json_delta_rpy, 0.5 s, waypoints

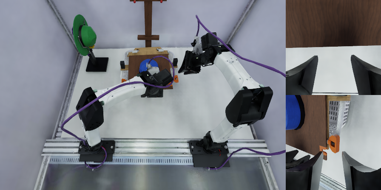R 378 -180 192, 41 46 -79, 7 -88 -47, 36. L 271 -1 127, 54 2 -84, 1 -100 -2, 63. Camera -117 18 842, 47 4 -88, 0 -100 -4

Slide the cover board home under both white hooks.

{"right": {"position": {"x": -0.2, "y": -0.1, "z": 0.1}, "rotation": {"roll": 0.0, "pitch": -0.1, "yaw": 0.0}, "grip": 0.41}, "left": {"position": {"x": -2.8, "y": 5.0, "z": 8.5}, "rotation": {"roll": -0.3, "pitch": 0.5, "yaw": 1.4}, "grip": 0.74}}
